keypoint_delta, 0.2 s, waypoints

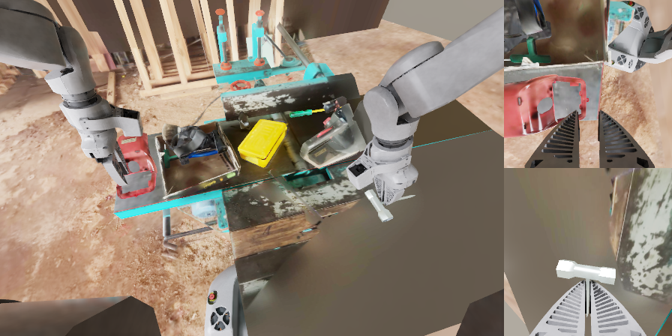R 372 521 269, 39 92 -10, -27 22 94, 6. L -385 488 334, -12 98 -14, 30 -10 -95, 35. Base. Head 0 55. Camera 599, -1 80 59, 100 2 0

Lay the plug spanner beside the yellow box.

R499499501499502508501499497 L499500501504499495501501503 B500500500 E500499
